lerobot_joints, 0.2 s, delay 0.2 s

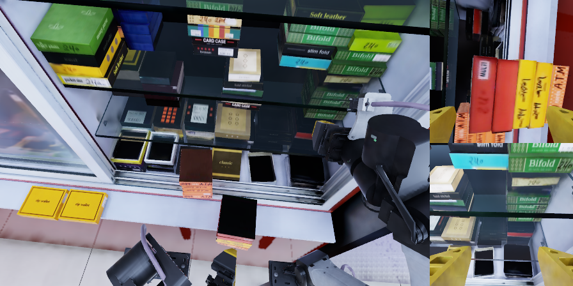R joints 27 60 105 -71 25 11, 231 -189 463, 91 0 -40, 0 -100 1, 61. L joints -130 100 47 -82 -71 -57, 11 -3 128, 87 -43 -23, -29 -7 -96, 80. Camera -94 45 871, 54 4 -84, 8 -100 1
{"right_j1.pos": 27.2, "right_j2.pos": 60.2, "right_j3.pos": 104.5, "right_j4.pos": -71.0, "right_j5.pos": 25.2, "right_j6.pos": 11.2, "right_grip.pos": 65, "left_j1.pos": -130.2, "left_j2.pos": 100.3, "left_j3.pos": 47.0, "left_j4.pos": -81.7, "left_j5.pos": -70.5, "left_j6.pos": -57.4, "left_grip.pos": 86}

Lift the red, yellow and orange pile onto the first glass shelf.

{"right_j1.pos": 27.2, "right_j2.pos": 60.2, "right_j3.pos": 104.5, "right_j4.pos": -71.0, "right_j5.pos": 25.2, "right_j6.pos": 11.2, "right_grip.pos": 64, "left_j1.pos": -127.8, "left_j2.pos": 117.7, "left_j3.pos": 48.0, "left_j4.pos": -79.4, "left_j5.pos": -71.6, "left_j6.pos": -67.0, "left_grip.pos": 85}
